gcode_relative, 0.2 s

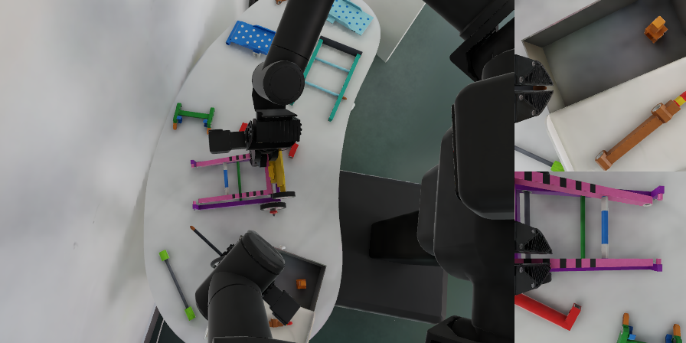R 390 -89 108, 17 -2 -99, 30 -95 7, 12. L 363 206 112, 9 8 -99, 48 87 11, 7. Camera 329 160 963, 5 -23 -97, -98 -21 0

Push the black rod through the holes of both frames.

T1 G91 G1 X0.0 Y0.0 Z0.0 A0.0 B0.0 C0.0 S0.0
T2 G91 G1 X17.2 Y8.5 Z1.6 A0.5 B-0.1 C-8.4 S0.0
